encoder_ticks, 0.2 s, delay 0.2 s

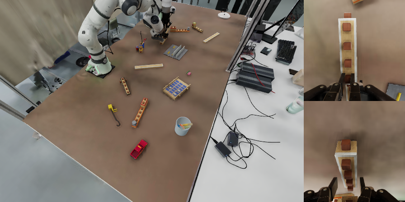R joints 34 46 40 -110 68 185 72, 267 135 49, -5 63 -77, -100 -10 -2, 46. L joints -48 0 -6 -149 -2 149 -148, 261 179 108, 0 0 -100, 99 11 0, 14. Camera 850 -1135 850, -29 50 -82, 87 49 -1
2435,2570,2503,800,2818,4149,2864,46,1498,2049,1979,348,2024,3738,367,14

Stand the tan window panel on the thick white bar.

2421,2573,2515,799,2818,4142,2856,46,1498,2049,1979,348,2024,3738,367,0
